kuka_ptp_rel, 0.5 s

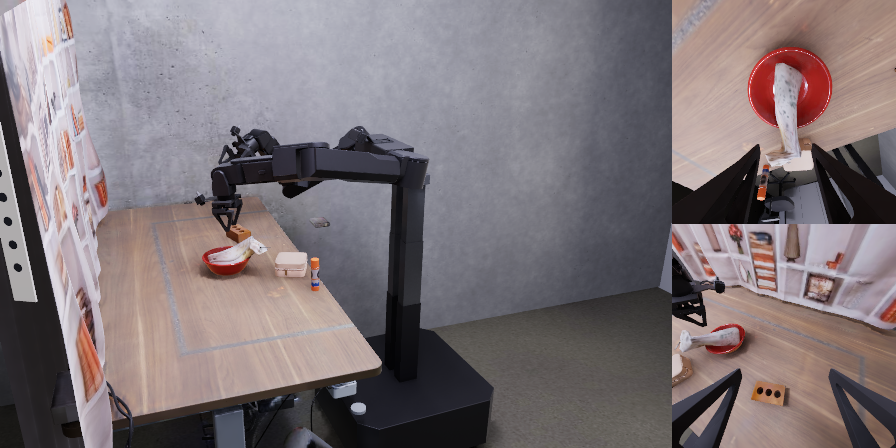R joints -46 39 13 -110 -56 -7 77, 623 -247 280, 80 38 -47, 43 -90 0, 99. L joints 102 -12 -113 54 112 6 -86, 699 98 167, -6 6 -100, -53 -85 -1, 58. Torso joints 80. Base. Camera 1033 1904 829, -34 -88 -34, -93 36 0

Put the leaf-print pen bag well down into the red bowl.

L: PTP_REL {A1 0.75, A2 0.00, A3 -0.40, A4 0.00, A5 1.98, A6 -0.40, A7 0.79}
L: GRIP(58.8)
